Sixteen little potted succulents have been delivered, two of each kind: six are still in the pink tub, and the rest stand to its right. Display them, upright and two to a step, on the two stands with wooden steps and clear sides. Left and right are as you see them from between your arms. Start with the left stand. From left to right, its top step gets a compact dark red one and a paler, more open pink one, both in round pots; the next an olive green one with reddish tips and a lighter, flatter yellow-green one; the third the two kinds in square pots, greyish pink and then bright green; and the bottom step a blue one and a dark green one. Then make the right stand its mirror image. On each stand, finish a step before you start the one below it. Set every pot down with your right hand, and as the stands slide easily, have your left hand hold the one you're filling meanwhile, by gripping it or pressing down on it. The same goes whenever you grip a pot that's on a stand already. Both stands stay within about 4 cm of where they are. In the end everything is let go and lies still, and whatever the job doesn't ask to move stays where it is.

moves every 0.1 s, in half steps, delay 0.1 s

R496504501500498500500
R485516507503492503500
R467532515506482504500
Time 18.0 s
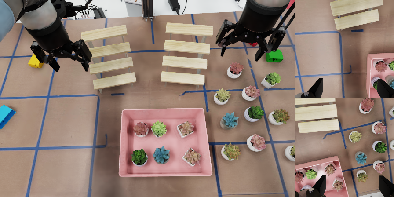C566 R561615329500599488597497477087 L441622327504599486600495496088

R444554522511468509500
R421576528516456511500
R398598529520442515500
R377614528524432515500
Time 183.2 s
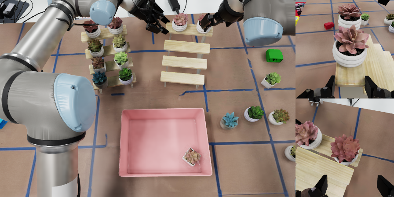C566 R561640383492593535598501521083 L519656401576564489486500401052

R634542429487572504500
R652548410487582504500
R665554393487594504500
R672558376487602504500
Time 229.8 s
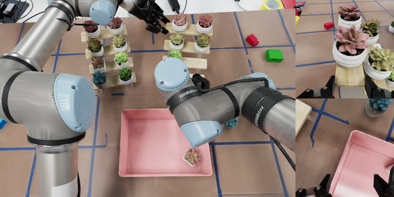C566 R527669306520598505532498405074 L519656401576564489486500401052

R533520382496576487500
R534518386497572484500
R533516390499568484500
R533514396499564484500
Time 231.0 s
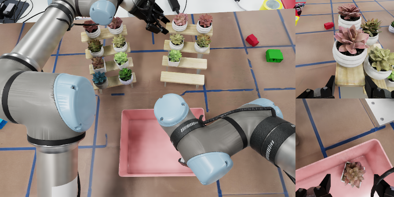C566 R537674273533593485461499408074 L519656401576564489486500401052

R504500488501506497500
R502500493
hold
hold
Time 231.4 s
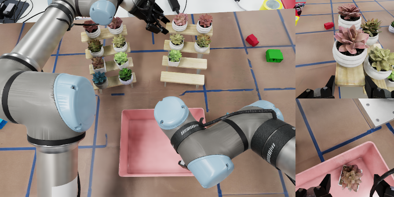C566 R538674271534593484457500410074 L519656401576564489486500401052

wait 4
R500512500
R500524500
R498536501
R498544501
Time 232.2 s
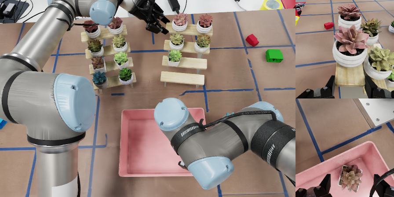C566 R538675271534593484457500410074 L519656401576564489486500401052

R497548499
R497544499
R499544498
R499546498
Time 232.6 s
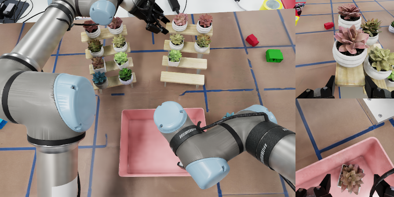C566 R538680271534593484457500410074 L519656401576564489486500401052

R500548500
R500550500
R500550500
R500552500
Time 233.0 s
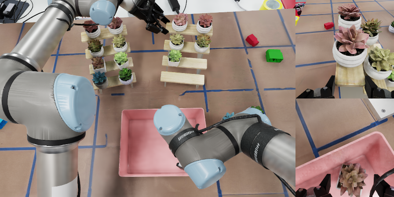C566 R538686271534593484457500410074 L519656401576564489486500401052

R501548497
R501540497
R502534499
R502524499498498501460
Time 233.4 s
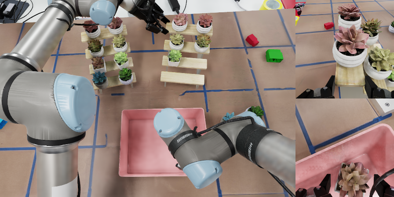C566 R538691271534593484457500410074 L519656401576564489486500401052

R500516500498498501460
R500510500498498501460
R500506500
R500504500500500500460
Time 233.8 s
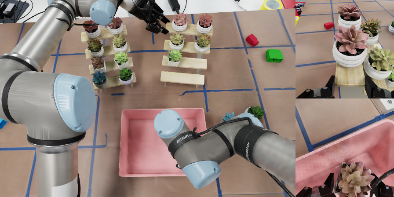C566 R538693271534593484458500409058 L519656401576564489486500401052

R502502499499500498460
R502502499499500498460
R502502499499500498460
hold
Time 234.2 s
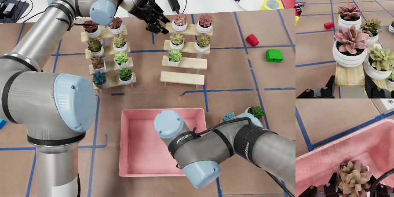C566 R538693271534593484458500409052 L519656401576564489486500401052

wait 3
R499476498
R499450498
R500410500
R499376503
R511356513
R525346524
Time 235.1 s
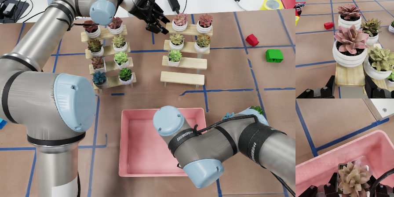C566 R538685271535592484458500409052 L519656401576564489486500401052

R546352544
R566362560
R557400553
R542434539
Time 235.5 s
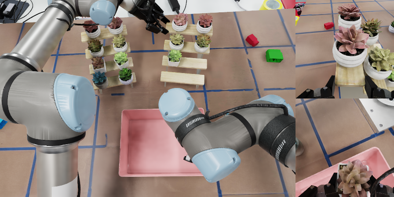C566 R542668275534593484458500409052 L519656401576564489486500401052

R526462523
R513480513
R506488506
R503494503
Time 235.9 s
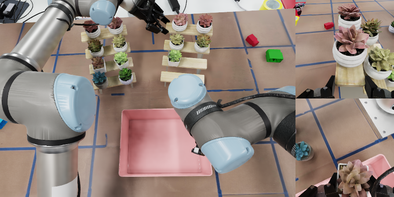C566 R546662279534593484458500409052 L519656401576564489486500401052

R501496502
hold
hold
hold
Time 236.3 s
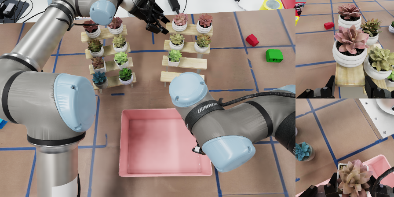C566 R547661279534593484458500409052 L519656401576564489486500401052

hold
R498502501
R498502507499498503490
R496502514499492504490
R494504525498486507490
R491506537499478509490
R490506547497472511490
R488508559498466513490
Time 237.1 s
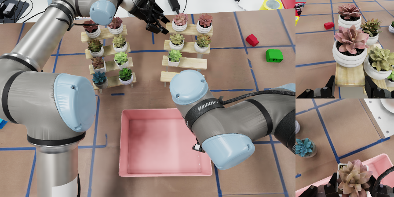C566 R546661282533593485463499407052 L519656401576564489486500401052

R486508568497460516490
R485508576497454518490
R484508585497448518490
R484508594499442517490
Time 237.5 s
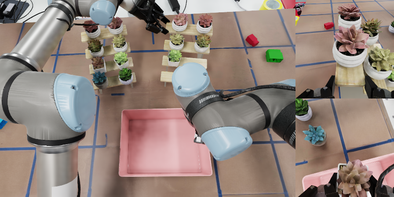C566 R544662289529595489478496403052 L519656401576564489486500401052

R485508602499438517490
R487508607501434516490
R489508613503430516490
R492508618505428515490
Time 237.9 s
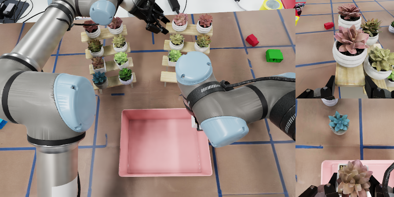C566 R542663301524597496504495400052 L519656401576564489486500401052

R494506622506426513490
R496506623508424510490
R499504625509422508490
R501504626508420506490
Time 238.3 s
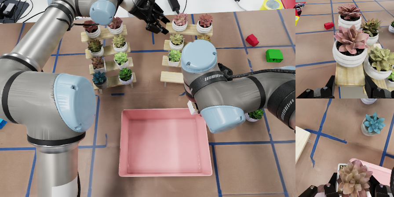C566 R541664315518598505534498406052 L519656401576564489486500401052

R505502625509420503490
R507500624511422501490
R511500623513422500490
R513498618514424498490
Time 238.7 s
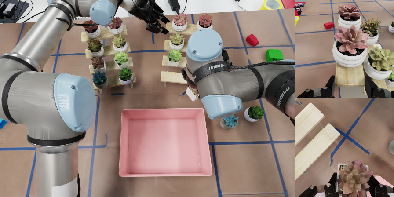C566 R542664330513598514563502422052 L519656401576564489486500401052

R515498615515428495490
R517498608516430492490
R519496603516434491490
R519496595515438489490
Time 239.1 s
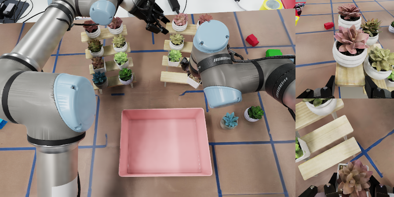C566 R543664342509597522581505442052 L519656401576564489486500401052

R519496589513442489490
R518496580513448487490
R517496572511454488490
R516496562511460490490
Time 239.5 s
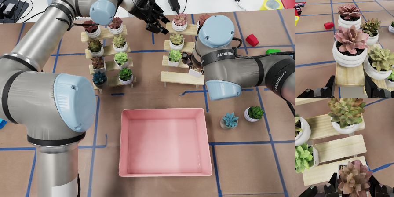C566 R545663355507595531594504467052 L519656401576564489486500401052

R515498552510466491490
R513498540508472493490
R509500529506480494490
R506500519503488497490
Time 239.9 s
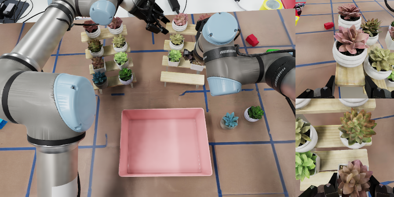C566 R547662361506593535598501481052 L519656401576564489486500401052

R504500511501494497490
R502500506
R503502503
hold
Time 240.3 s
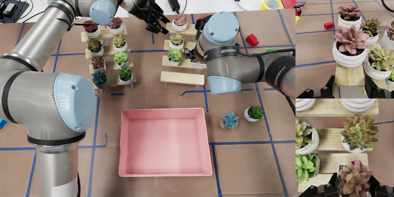C566 R547662363505593537599500486052 L519656401576564489486500401052

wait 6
R500508506
R501518515
R502528520
R502534527
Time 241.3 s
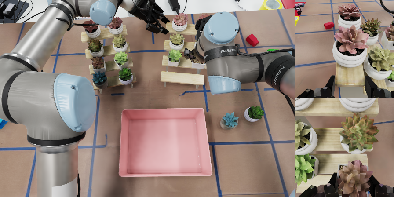C566 R548663364505593537599500486052 L519656401576564489486500401052

R503536528
R502534527
R501532523
R502530518
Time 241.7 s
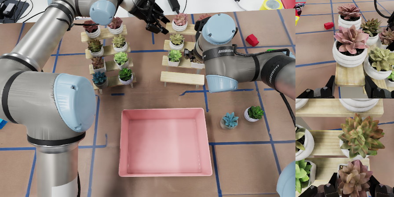C566 R548668367506593537599500486052 L519656401576564489486500401052

R501524515
R501518510
R500512506500500500522
R499506504500500500522
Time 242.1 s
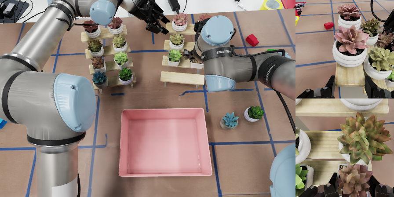C566 R548671368506593537599500486052 L519656401576564489486500401052

R499504503500500500522
R498502501500500500522
R498500501500500500522
R498500501500500500506
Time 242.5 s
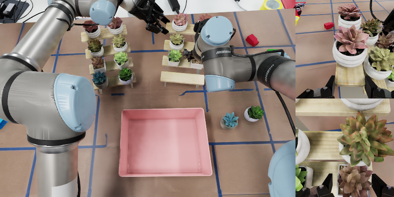C566 R548671369506593537599500486071 L519656401576564489486500401052

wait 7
R498484482
R496466461
R491442435
R488422413
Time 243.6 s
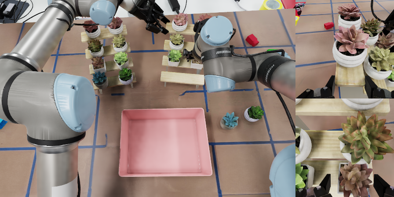C566 R548670367506593537599500486074 L519656401576564489486500401052

R486410399501500502510
R485402391501500502510
R488424413500500500510
R493446439500500500510
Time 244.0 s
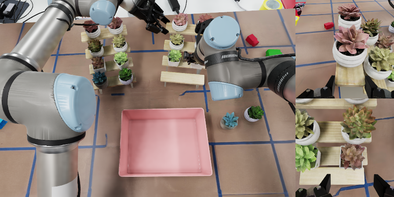C566 R546660356505593537599500486076 L519656401576564489486500401052

R497470465500500500505
R498484482
R499492490
R500496494
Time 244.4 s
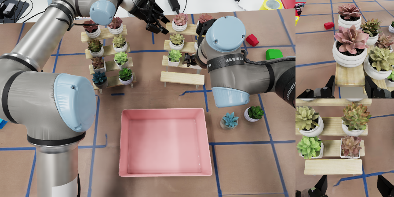C566 R546655351505593537599500486084 L519656401576564489486500401052

hold
hold
hold
hold
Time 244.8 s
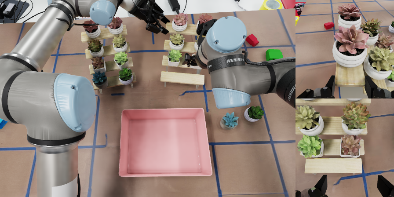C566 R546654350505593537599500486084 L519656401576564489486500401052

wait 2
R534512495500510500500
R617538472500532500500
R722572427500564500500
R707564430500560500500
R766588379500582500500
R701568400500564500500
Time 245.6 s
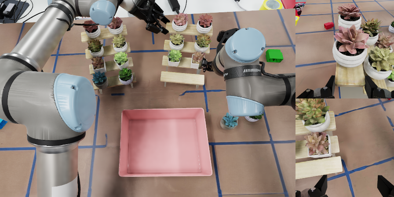C566 R565661345512593535595500467084 L519656401576564489486500401052

R730582355500580500500
R670562383502560499500
R674566357501568497500
R642558367501558497500
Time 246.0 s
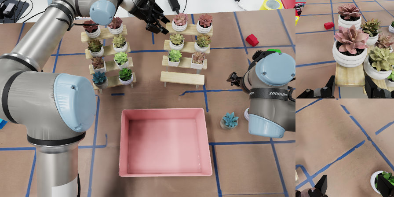C566 R591670330521593530581500441084 L519656401576564489486500401052

R604542399499544498500
R566528432500528500500
R536514461500516500500
R517506482500508500500
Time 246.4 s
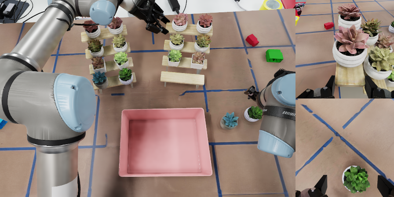C566 R604676317527593525568500426084 L519656401576564489486500401052

R508502491
R505500496
hold
hold
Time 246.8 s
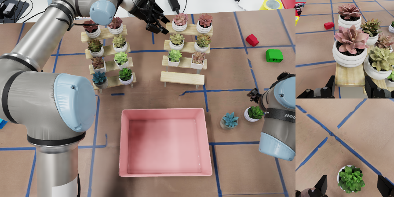C566 R606676316528593524566500425084 L519656401576564489486500401052

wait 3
R498512501
R498524501
R496536501
R496546499
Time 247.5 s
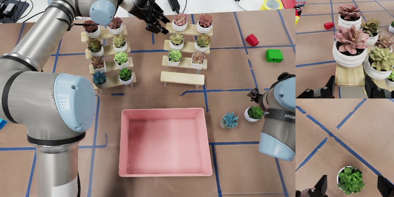C566 R606677316528593525566500425084 L519656401576564489486500401052

R496548499
R497550499
R497544499
R497544499
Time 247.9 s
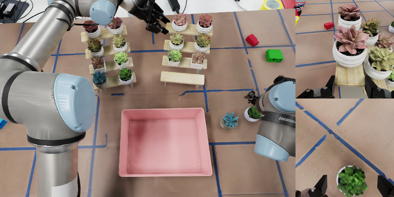C566 R606682316528593525566500425084 L519656401576564489486500401052

R497546499
R497548499
R499550498
R499550498
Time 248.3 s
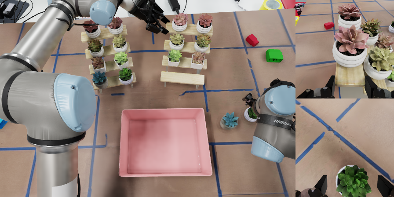C566 R606687316528593525566500425084 L519656401576564489486500401052

R499552498
R499548498
R499542498
R499534498
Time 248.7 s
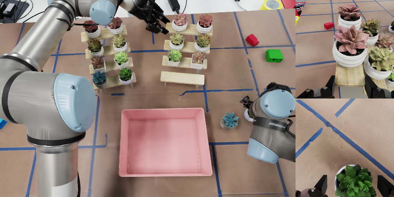C566 R606693316528593525566500425084 L519656401576564489486500401052

R499524498500500500460
R499516498500500500460
R499510498500500500460
R499506498
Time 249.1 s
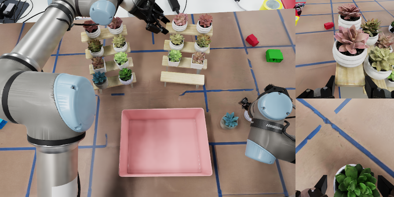C566 R606696316528593525566500425084 L519656401576564489486500401052

R499504498500500500460
R499504498500500500460
R497504497498500501460
R497504497498500501460
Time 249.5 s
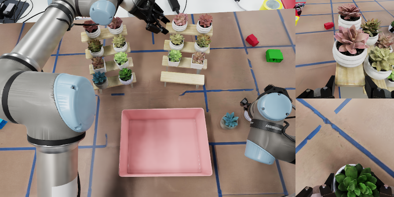C566 R606696316529592525566500425062 L519656401576564489486500401052

R497504497
R497504497
R497504497
R497504497
R497478497
R497454497
R486410502
R477372514
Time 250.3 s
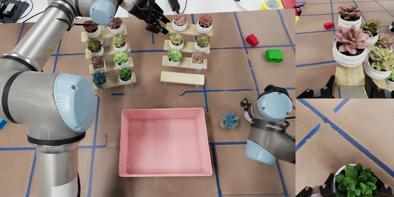C566 R606695315528593524566500425062 L519656401576564489486500401052

R447362530
R419362541
R426396537
R444428527
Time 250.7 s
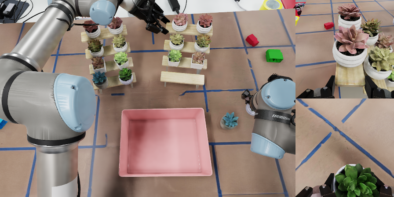C566 R601680318528593524566500425062 L519656401576564489486500401052

R465458516
R482476508
R491486505
R495492504
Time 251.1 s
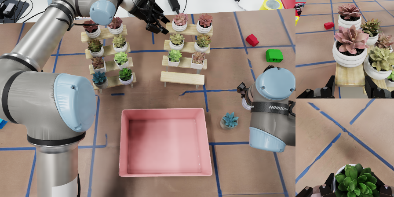C566 R595674321528593524566500425062 L519656401576564489486500401052

R499494503
hold
hold
hold
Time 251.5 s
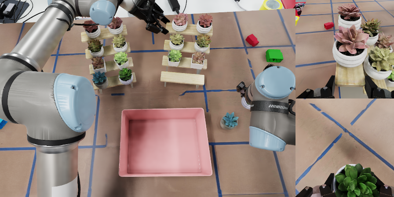C566 R595673321528593524566500425062 L519656401576564489486500401052

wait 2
R487502511500494500490
R442500542500480500490
R376500583500458500490
R297502619500434500490
R317502604500442500490
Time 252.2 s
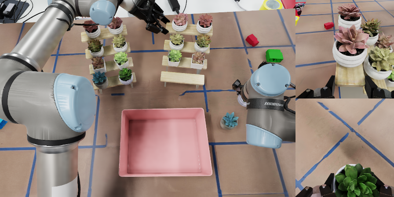C566 R589673326526593527571500430062 L519656401576564489486500401052

R258508611500428500490
R313508578500446500490
R260512577500436500490
R226518564500430500490
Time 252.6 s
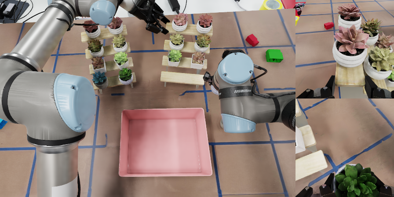C566 R564673339518593533587500451062 L519656401576564489486500401052

R271516548500442500490
R269520534500444500490
R312518517500454500490
R364514509500468500490
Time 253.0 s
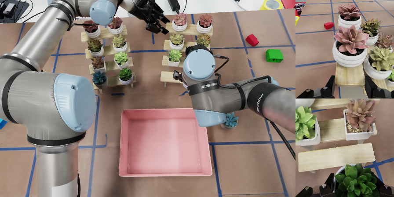C566 R536675345510593536597500475062 L519656401576564489486500401052

R413510503498480501490
R452508501498488501490
R475506500
R487504498
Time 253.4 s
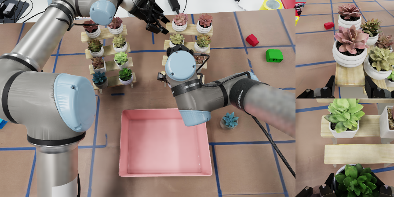C566 R523676346506593537599500485062 L519656401576564489486500401052

R493504498
R496502499
R499502498
hold
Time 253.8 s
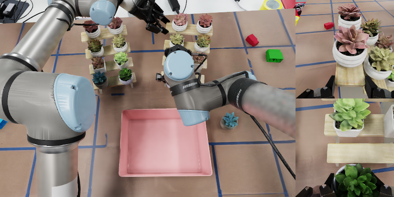C566 R522676346505593537599500487062 L519656401576564489486500401052

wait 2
R501506510
R499512521
R497518530
R497518541
R496518539
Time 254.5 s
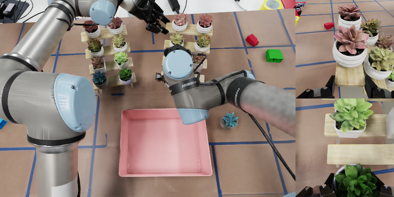C566 R522677347505593536599500487062 L519656401576564489486500401052

R496518539
R497520541
R495520544
R496522546
